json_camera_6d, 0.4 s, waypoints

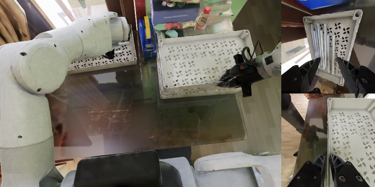R 301 -37 717, -46 27 84, -10 -96 26, 4. L -153 -217 864, -22 -5 97, 15 99 8, 47. Camera 892, -4 -26 -96
{"right": {"position": [0.301, -0.037, 0.717], "rotation": [-0.882, -0.039, -0.469, -0.095, -0.961, 0.260], "gripper": 0.004}, "left": {"position": [-0.153, -0.217, 0.864], "rotation": [0.965, -0.159, 0.209, 0.146, 0.986, 0.078], "gripper": 0.047}}

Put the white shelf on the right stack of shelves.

{"right": {"position": [0.301, -0.034, 0.725], "rotation": [-0.878, -0.041, -0.476, -0.096, -0.961, 0.260], "gripper": 0.024}, "left": {"position": [-0.153, -0.217, 0.864], "rotation": [0.965, -0.159, 0.209, 0.146, 0.986, 0.079], "gripper": 0.048}}
